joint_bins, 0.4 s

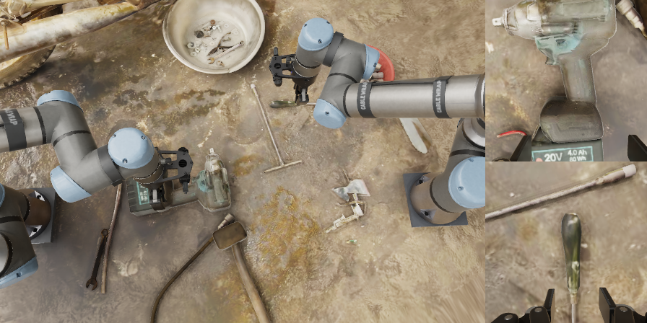R joints -26 -105 -118 -47 90 -26, 339 -215 79, 0 0 -100, 100 -1 0, 46. L joints -156 -84 -125 -61 90 20, 44 182 169, 0 0 -100, -100 -7 0, 87. Camera -199 -13 1150, 29 -2 -96, -4 -100 1

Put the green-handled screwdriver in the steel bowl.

130 122 132 130 128 128 133 128 128 128 128 128 128 255
